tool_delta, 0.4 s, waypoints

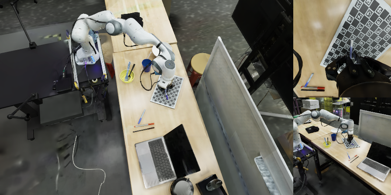R 150 1360 765, 0 100 0, 98 0 20, 24. Camera 1371, 0 89 46, 100 0 0

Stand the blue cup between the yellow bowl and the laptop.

R533489441502500512521
